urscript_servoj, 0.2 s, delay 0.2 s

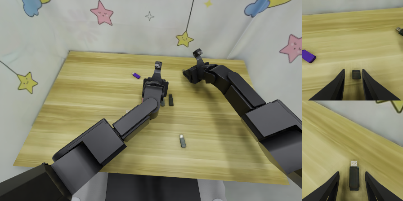R joints -26 24 28 -68 -30 18 32, 666 -183 28, 65 41 -64, 53 -85 -1, 43. L joints 21 -2 -52 79 16 39 -41, 596 -21 33, 76 -14 -63, -19 -98 -2, 29. Torso joints 60. Base. Camera 217 23 547, 48 -3 -88, -3 -100 1
servoj([-0.4491, 0.4148, 0.4877, -1.1789, -0.5271, 0.3069, 0.5671]) # right
rq_move(145) # right
servoj([0.3699, -0.0354, -0.9062, 1.3819, 0.2751, 0.6818, -0.7230]) # left
rq_move(180) # left
set_torso([0.060])
set_base([0.000, 0.000, 0.0000])

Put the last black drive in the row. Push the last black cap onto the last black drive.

rq_move(143) # right
servoj([0.3636, -0.0325, -0.8995, 1.3768, 0.2789, 0.6804, -0.7220]) # left
rq_move(177) # left
set_base([0.000, 0.000, 0.0002])
